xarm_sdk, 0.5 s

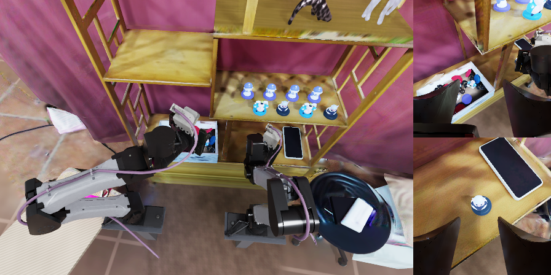R 306 -275 63, 76 -50 -42, -54 -84 1, 60. L 220 5 299, 85 -51 -16, -51 -86 -2, 72. Camera -196 -47 900, 54 3 -84, 8 -100 1
right.set_servo_cartesian([305.8, -274.8, 63.0, 178.0, -65.4, -31.2])
right.set_gripper_position(583)
left.set_servo_cartesian([219.7, 4.9, 298.6, -173.8, -80.7, -37.1])
left.set_gripper_position(700)

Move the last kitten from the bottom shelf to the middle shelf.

right.set_servo_cartesian([322.4, -283.1, 52.3, 178.8, -65.7, -31.7])
right.set_gripper_position(582)
left.set_servo_cartesian([219.7, 4.9, 298.5, -173.7, -80.6, -37.2])
left.set_gripper_position(705)
